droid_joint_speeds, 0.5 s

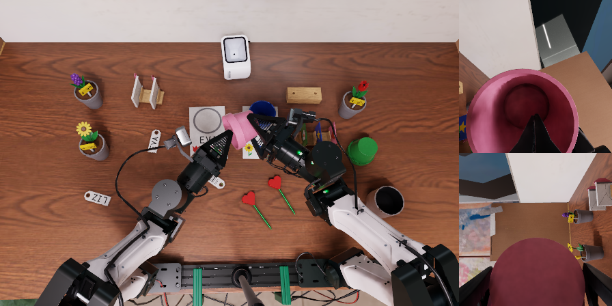R joints 25 75 30 45 -26 91, 326 -22 273, 63 77 -1, -2 0 -100, 65. L joints -33 71 17 65 8 -74, 296 30 280, 74 -65 17, -33 -13 94, 0. Camera 32 51 926, 33 -3 -94, -2 -100 3

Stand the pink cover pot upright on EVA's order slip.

[0.00, 0.00, 0.00, 0.00, 0.00, -0.01, 0.73, -0.06, -0.16, -0.05, -0.10, -0.15, 0.03, 1.00]
